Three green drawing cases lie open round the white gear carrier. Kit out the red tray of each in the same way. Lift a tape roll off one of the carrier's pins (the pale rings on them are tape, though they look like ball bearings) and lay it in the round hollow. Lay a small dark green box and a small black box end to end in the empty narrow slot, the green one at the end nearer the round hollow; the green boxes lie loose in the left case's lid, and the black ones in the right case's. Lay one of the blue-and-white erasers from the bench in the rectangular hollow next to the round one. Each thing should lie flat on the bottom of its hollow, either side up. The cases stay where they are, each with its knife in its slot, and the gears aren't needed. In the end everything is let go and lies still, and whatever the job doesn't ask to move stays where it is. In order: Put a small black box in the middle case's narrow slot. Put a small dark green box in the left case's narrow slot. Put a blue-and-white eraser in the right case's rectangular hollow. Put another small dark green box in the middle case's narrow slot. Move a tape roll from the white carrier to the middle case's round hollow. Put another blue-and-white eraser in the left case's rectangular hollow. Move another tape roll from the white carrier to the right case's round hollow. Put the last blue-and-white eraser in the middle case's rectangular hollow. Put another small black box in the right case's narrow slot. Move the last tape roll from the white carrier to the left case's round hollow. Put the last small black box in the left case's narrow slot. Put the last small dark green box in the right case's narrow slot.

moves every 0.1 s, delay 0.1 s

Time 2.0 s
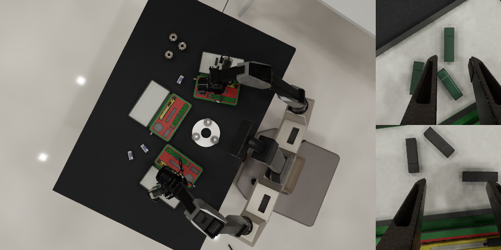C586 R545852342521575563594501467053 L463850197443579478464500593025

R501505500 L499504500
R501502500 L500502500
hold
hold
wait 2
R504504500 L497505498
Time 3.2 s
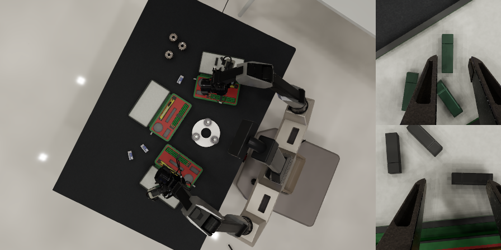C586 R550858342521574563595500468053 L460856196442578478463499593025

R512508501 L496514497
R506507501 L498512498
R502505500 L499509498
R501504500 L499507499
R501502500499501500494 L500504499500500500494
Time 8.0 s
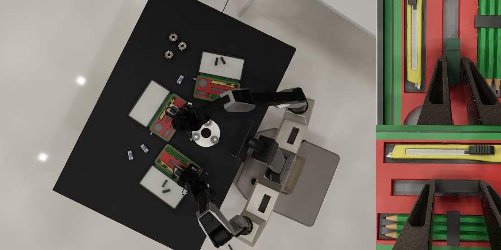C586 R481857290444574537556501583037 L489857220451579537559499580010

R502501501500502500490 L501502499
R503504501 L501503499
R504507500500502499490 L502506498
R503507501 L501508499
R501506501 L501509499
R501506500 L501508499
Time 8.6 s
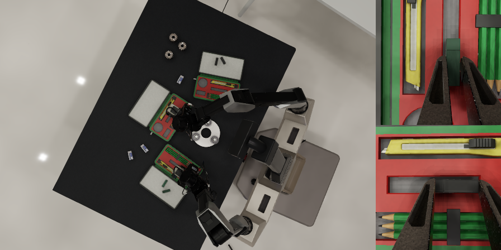C586 R481859290445575538557501582037 L489858220450578538559499581010

R501506500 L501507499
R500504500 L501505499
R501502500 L501503499
L501502499
hold
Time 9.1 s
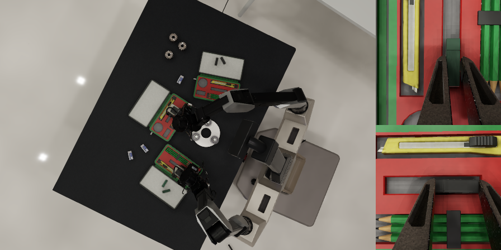C586 R481860290445574538558501582037 L489860220451579537559499580010

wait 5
R500501500500500500514 L500500499500500500514
R500501500500500500508 L500500500500500500508
R500501500501500500506
hold
hold
hold
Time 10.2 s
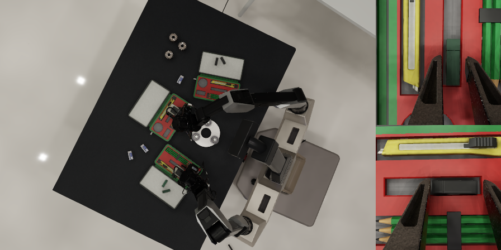C586 R481860290445574539558501581045 L489860219451579537559499580018

R500497500 L499497501
R499494500 L498494501
R499486503 L497488501
R499480505499500500500 L496482501
R501474517498499500500 L491477494502499502507
R505471528497499499500 L487476487502498503507
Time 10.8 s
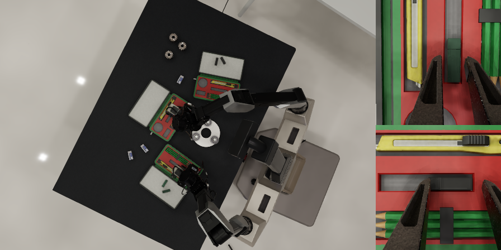C586 R483858291447576538556498583045 L489858219452580536560499580019

R511471549497499498508 L480478475502497504518
R517476561497498497508 L475480467503496504515
R520481568497498497508 L473486460503495505516
R520483566496498497500 L474492459502495504510
R516488553497499498500 L481500466500495503505
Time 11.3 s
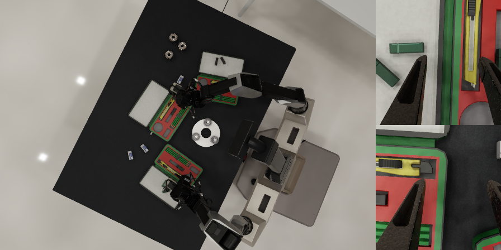C586 R490853314453583529551499586055 L478850206447576538557499582044

R512492541498499499500 L485504475500496503500
R506499521 L494508487
R502503512 L498512494
R500503504 L501511500
R499502502 L502509501
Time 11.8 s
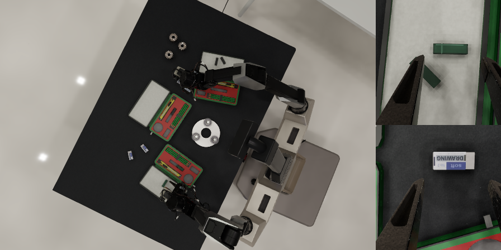C586 R495855328455585526550500587056 L473852197443574536553500585046

R499499502 L502505500
R499496502 L502502500
R498495501
R498495501
R498495501
R498495501
R498495501
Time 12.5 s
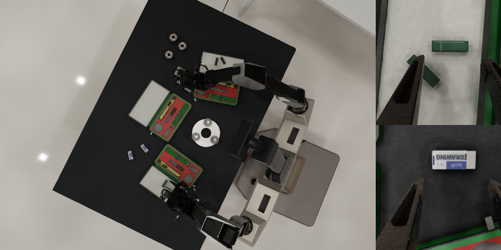C586 R495856328455585526550500587056 L473853198443574536553500585046

R499496501
R499498501
hold
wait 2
R496504502 L496505502500500500505
R492508504 L492509505500500500505
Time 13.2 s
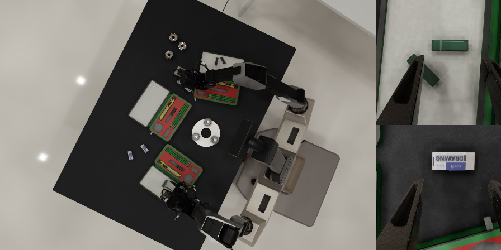C586 R495855329454585526550500587056 L473854198443574536553500584047

R489514506 L489514507
R489520506 L487516508
R493521504 L491516505
R497520501 L496516502
R499514499 L499513500
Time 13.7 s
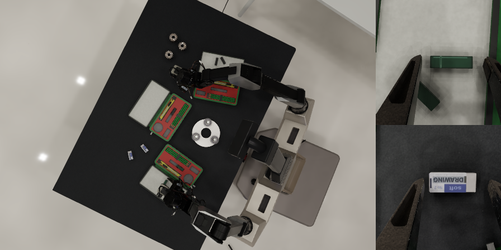C586 R491860331454584527550500587056 L469859200443574536554500584051

R500511499 L501510499
R501507500500500499495 L501506499500500499495
R502506500500500498495 L501503500500500499495
R501504499500500498460 L500501500500500500460
R501503499500500499460 L500500500500500500460
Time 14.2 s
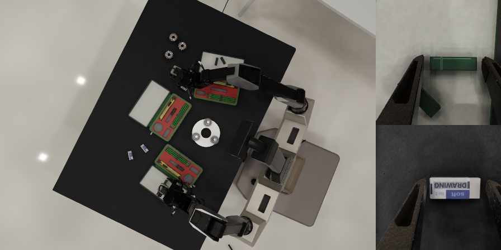C586 R490862331454585526550500587042 L469862200443574536554500584037

R500503499500500500460 L500500500500500500463
R501503499500500499460 L500500500500500500463
R501501500500500499460 L500500500500500500463
R500502499
R501502499
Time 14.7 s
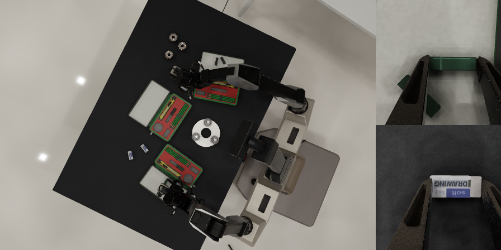C586 R490862331454585526550500587042 L469862200443574536554500584037

R501502499
R500502500
hold
R501502500
R501502499
hold
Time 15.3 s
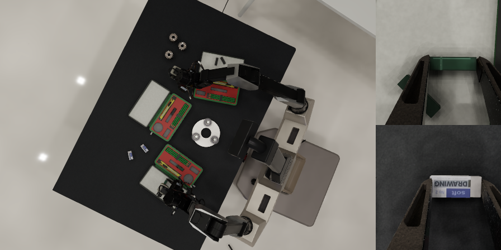C586 R490862331454585526550500587042 L469862200443574536554500584037

hold
R498496501 L499496501
R498492501 L498492501
R499485501 L498484502
R499475501500499501490 L497476504
R501468498500491502490 L496470517
R504466494500483503490 L497469527
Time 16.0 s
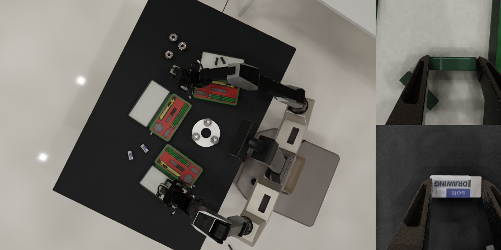C586 R491860331456586525547499588042 L470858201445576534553500585037

R512469490500471503490 L501475549502501502490
R519475488500462503490 L502482564502501502490
R526482488500458502490 L505490578502503501490
R527486486500455502490 L507500582501503499490
R527489485499454502490 L508504585501503498490
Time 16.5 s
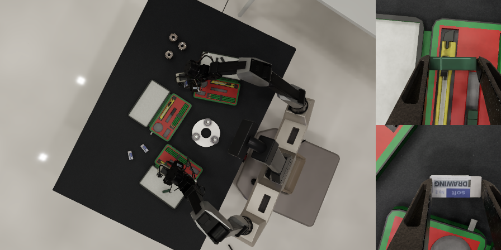C586 R498852323449585491482500598042 L471848227442573535553501585037

R527492485499454501490 L507506585500503499490
R525494485500455500490 L507506585
R522494485500455501490 L508508584
R520498486499460500490 L508509575500502499490
R518500488499465499490 L507510565
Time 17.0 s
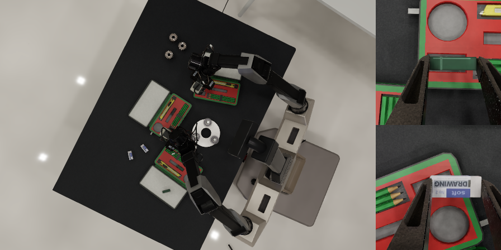C586 R512849313473585455413499549042 L474847266443573537555500584037

R511505492500477499490 L504514543
R504509496500488500490 L503517527
R502513499500494500490 L500521511
R501514502 L497521503
R500512504 L497517499
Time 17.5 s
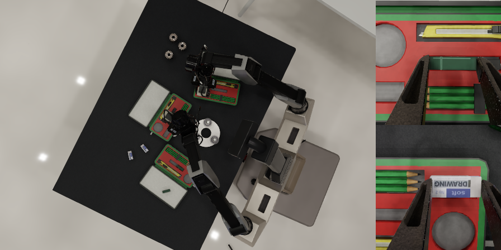C586 R517853311489585449402500521042 L476852282444574538556500583037

R501509504 L496514497
R500503503 L498508498
L499504498
R499497501 L499502499
R499497501
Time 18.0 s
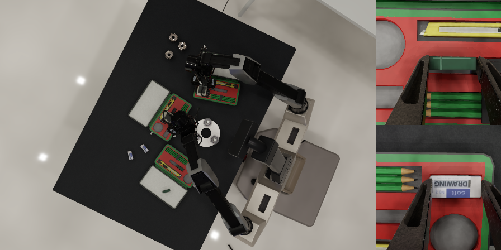C586 R517857312490585449402501521042 L475856282444574537555500583037

R500497501
R500497501
R500498501
R499498500
R499498500
hold
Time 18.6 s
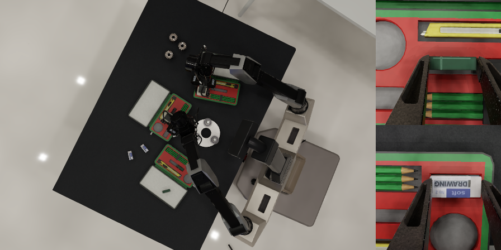C586 R517857312490585448402501521042 L475856282444574537555500583037

hold
R500500500 L500499499500501500490
R500500501 L500498498501502500490
R500502501 L500501497
R500505502 L500501497500501500490
R500506501 L500504498
R501508501 L501507499
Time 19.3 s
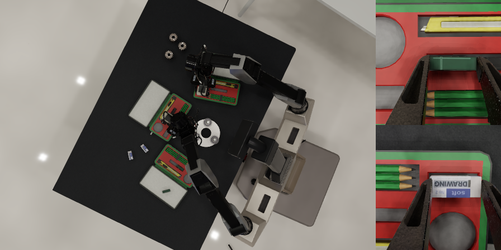C586 R517857312489585449402500521042 L475858281445574539557500582037

R501507500 L500507500
R501506500 L501505500
R501504500 L500502501
R501503500
R501503500
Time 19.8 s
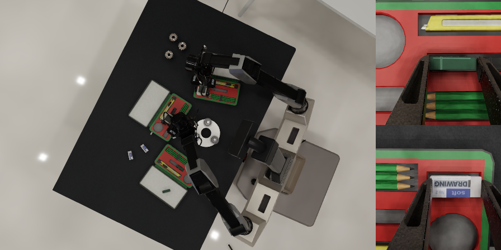C586 R517859312489585449402499521042 L475859281445574539557499582037

R501502500
R501502500
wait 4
R500501500500500500514 L500500500500500500514
R500501500500500500508 L500500500500501500508
R500500500500500500505 L500500500500500500506
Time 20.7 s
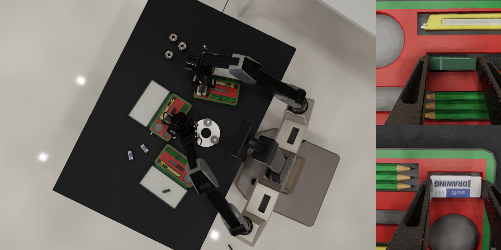C586 R517859312489585449402500521047 L475860281445574539558500582042

hold
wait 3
R500496499 L500496500
R499492498 L499493501
R500485495499501501500 L496484499
R500479494499503501500 L494478497500501500500
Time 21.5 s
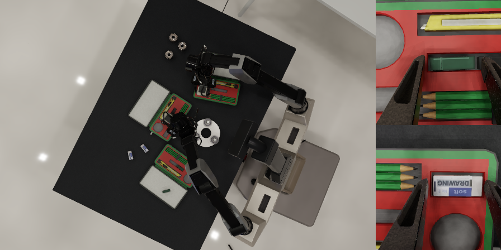C586 R517859312489585448402501521049 L475859281446575539558500581045

R504475482495512502500 L486476483500504500494
R507475471492521504500 L477472472501505500494
R516480460490528507507 L463478449500506499491
R514483469493521507507 L473485463501504500494
R519486459490529509500 L469488455499504500500
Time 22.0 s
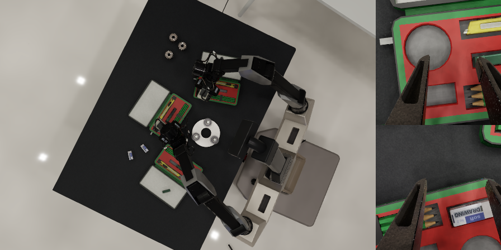C586 R518852302470579446413501549053 L466852269451576543565499576036

R522489449489538513500 L467491449499511499500
R527490441488543516500 L453496429497509499500
R528491444488541517500 L459495439498506500500
R528491448489539516500 L469497454499505500500
R525497463491527512500 L485505476499503499500
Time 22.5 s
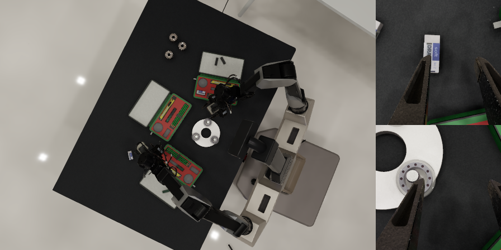C586 R523850283432564465452497587055 L449851244461578548577499564035

R519504476494514507500 L493510489
R511512491498503500500 L500510500
R504511499 L504510503
R500504501 L504507503
R500502500 L503504502
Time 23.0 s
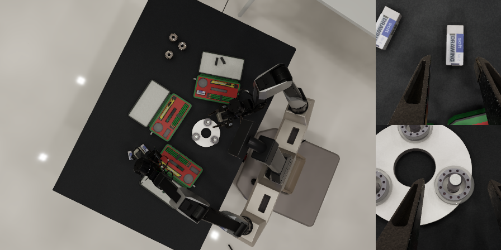C586 R528851276421555474469500595055 L446853240462579548578499563035

R501501500
hold
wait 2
R497505499 L499505503500501500500
R493509499 L496509506
R491515498 L493514510
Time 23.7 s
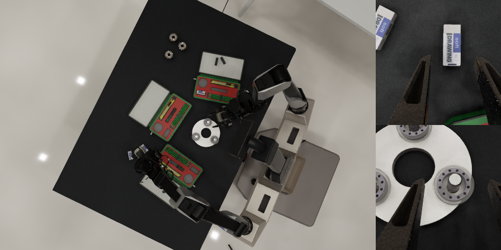C586 R527852276421555474469500595055 L447855241462579548578499562035

R490518497 L492516513
R493517497 L495516509
R497517499 L499516504
R499513499 L500512501
R500510500 L500508500
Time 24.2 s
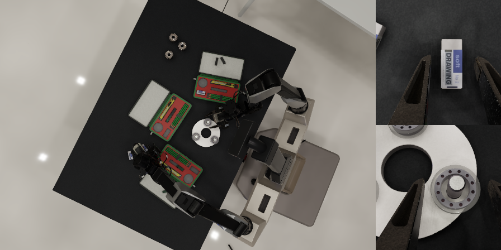C586 R524859275421555474469501595055 L444861245462579549579499562035

R500505499 L500505499500500500491
R501503500 L500502499500500500491
R501501500501500500460 L500500500500500500469
R501500500501500500460 L500498500500500500473
R500499499500500500460 L499498500500500500484
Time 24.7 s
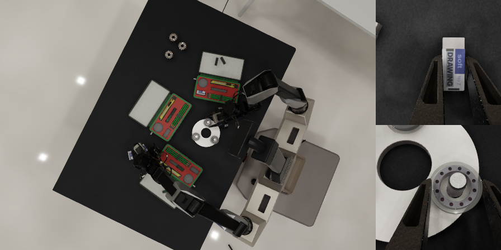C586 R524861275421555474469500595043 L445863245462579549579499562017

R500499500500500500460 L499498500500500500484
R500499500500500500460 L499499500500500500484
hold
L499498500
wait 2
R499496500 L498495501
R498493499 L498492502
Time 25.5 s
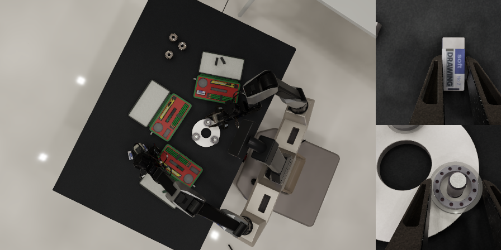C586 R524861275421556474469500595043 L445863245462579549579499562017

R498485499 L498485502
R496478499 L500480501
R494471500 L508476498501499501490
R493470500499501503490 L514471495501498501490
R483476499499501503490 L533474486501496501490
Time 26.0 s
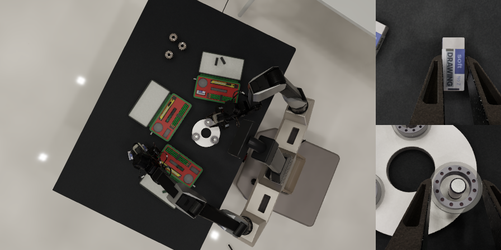C586 R525855275423558474468500595043 L446857244463579548578499562017

R472481498499501503490 L545476480501495501490
R453489496500503502490 L562484473500494500490
R439495494500503501490 L567486471501493501490
R428501492500503500490 L572490469501494500490
R423504492500503500490 L571492468501493500490
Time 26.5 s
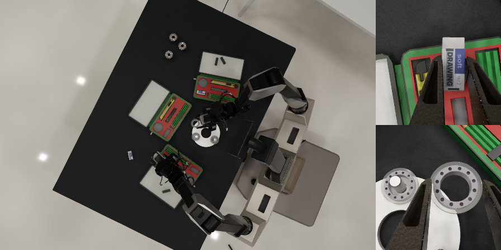C586 R505848273421556477471499596043 L471852233457580543571500571017

R422505491499504500490 L569493468501493501490
R423507491499504500490 L568494470501495501490
R433508491 L557495475502496500490
R441509492500502500490 L546497480502497500490
R460515494 L528503488
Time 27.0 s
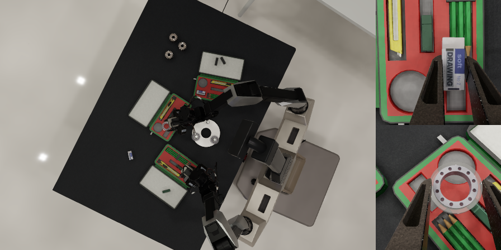C586 R468846270419555480476500597043 L502850218451579537560501580017

R475520495 L516509493
R489525498 L506514496
R497526499 L503517497
R499519500 L503517497
R500514500 L503514497
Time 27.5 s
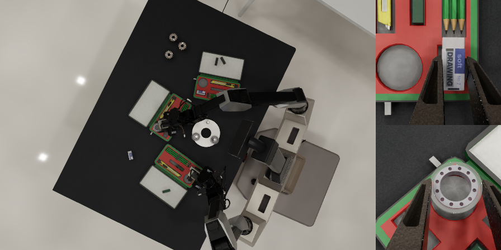C586 R462854269419555481477500597043 L506854217450578539560499580017

R500508500 L502509497
R500505500 L502505498
R500502500 L501503498
L501502498
L501502498
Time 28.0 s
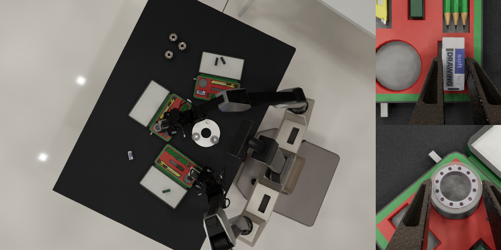C586 R462856269419556481477500597043 L506856217450578538560499580017

L501502498
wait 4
R500500501 L500500500500499500490
R500499502 L500501499500498500490
R500502502 L501503499
R501505501 L501505499
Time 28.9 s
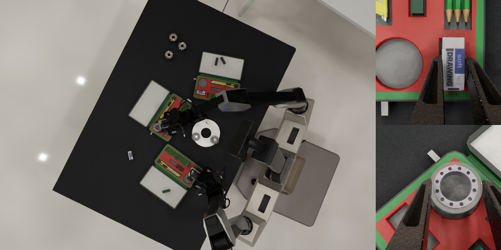C586 R462856270419555481477500597043 L506857216451578538560500580017

R501507500 L501507499
R501509499 L501508500
R500507500 L501508500
R500506500 L500507499
R500503500 L500504499
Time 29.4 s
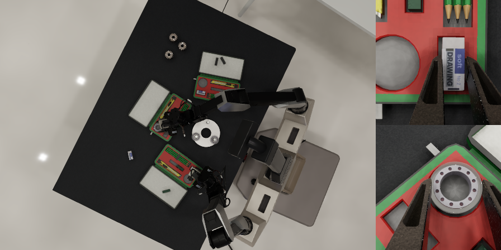C586 R462859270419555481478500597043 L507860216450578538560500580017

hold
hold
hold
R500500500501500500514 L500500500500499500514
R500500500500500500508 L500500500500499500508
R500500500500500500506 L500500500500500500505
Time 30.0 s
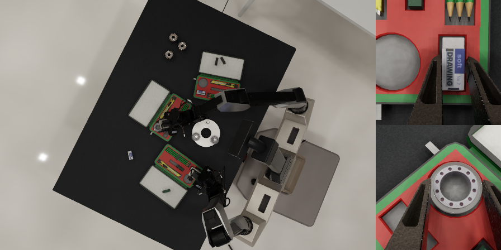C586 R462860270419555481478500597048 L507861216450578537560500580022

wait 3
R499496499 L500498500
R498493499 L499495501
R501486499 L498490501
R502479499500500500500 L497485502
R516472495500498499500 L498479501
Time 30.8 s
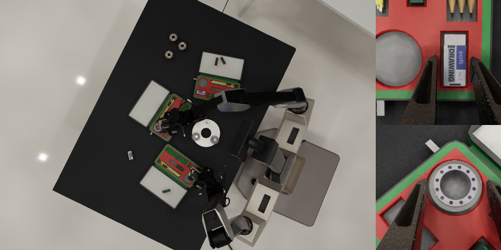C586 R463859270420557481477500597051 L507860215451580535560501580025

R528468494501496498500 L500477499
R548471491501493496500 L503477496
R562476490502492495500 L506477493
R573482489503491493505 L508481491
R576485489503491493505 L508484490
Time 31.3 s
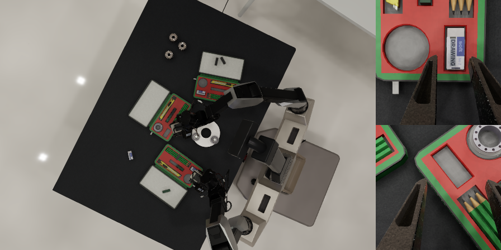C586 R484852264428565475467500594052 L509852213451580535560501580025

R577487489503490494500 L507490491
R577489489503490494500 L506495492
R574490489503491494500 L505498494
R570491489503491494500 L503499497
R555493492502493496500
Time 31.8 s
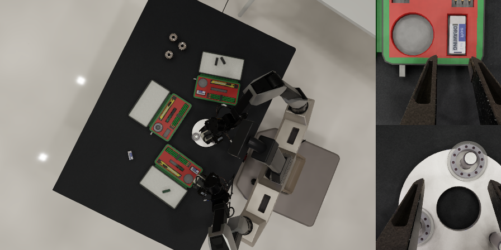C586 R521850256443576469451499587055 L512849210450579537559500580025

R542496495502495497500
R523500499501497498500
R510503500
R502504502
R500504503
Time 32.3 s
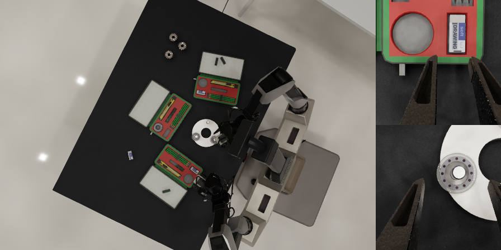C586 R536851254449579467446500584055 L512849209450579537559500580025

R499502502
hold
hold
hold
R498505499
R495510498
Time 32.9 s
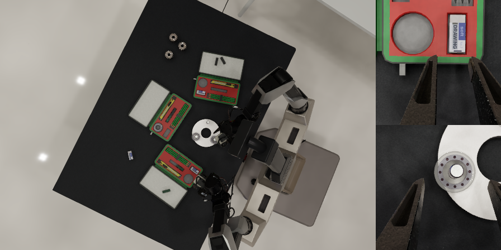C586 R536852255448579467446500584055 L512848209450579537559500580025

R493515497
R491517495
R494517496
R498516498
R499511500
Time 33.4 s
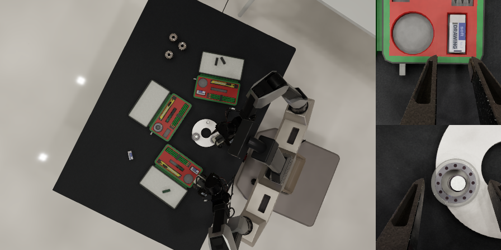C586 R533858253448579467446500584055 L512848209450579537559500580025

R501509500
R500505500
R501502500
R500500500500500500460
R500499500500500500460
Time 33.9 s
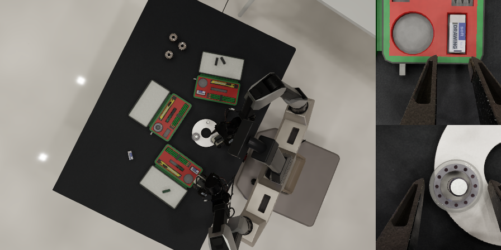C586 R532861253448579467446500584050 L512848209450579537559500580025

R500499500500500500460
R499499500500500500460
R499499500500500500460
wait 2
R500496499 L498500500
R499492499 L495500501500499500500
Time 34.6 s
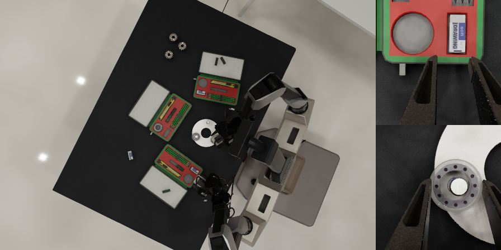C586 R533861253449579467446500584043 L512848209450579537559500580025

R499484499 L483499505501495501504
R496476498 L472500509502492502500
R494471500499501502490 L455500516502487504511
R495472504499501502490 L444502519501484504509
R493479519 L435502524502482505514
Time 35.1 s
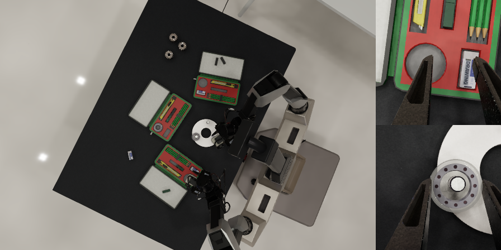C586 R533854253451581467445500583043 L499847213442576531548500588034

R490486533 L431504524502480505510
R485492556499502502490 L430505524501480505512
R484494570 L430506524499480505508
R483494581500503502490 L430507525499481505507
R484494582500503501490 L429508525499481505500
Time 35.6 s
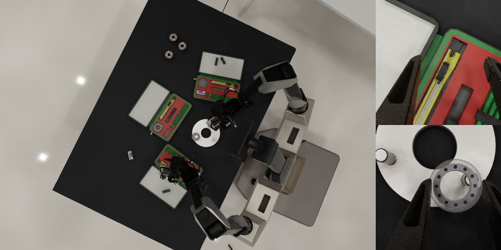C586 R528851276450580465444501583043 L466845224427568512515498599053

R481493582500503502490 L432509524499481505500
R480494582501503502490 L434510523498482505500
R483497573 L446512520498486504500
R485501565 L454512516498488503500
R489506544 L470516511499492501500
